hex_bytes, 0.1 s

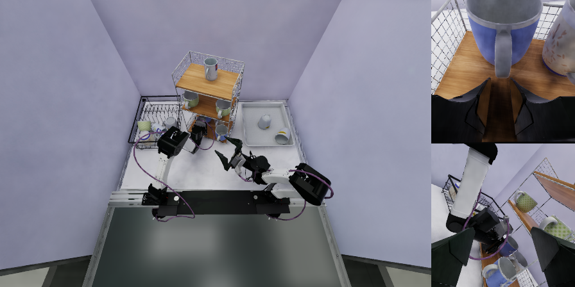R 26 701 388, -87 -34 36, 49 -67 55, 91. L -93 919 680, 19 15 97, 98 0 -19, 28. Camera 956, -1 87 50, 100 1 0

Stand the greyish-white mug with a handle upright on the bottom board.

8008008008008008000017F77E573D7D67CB842B16
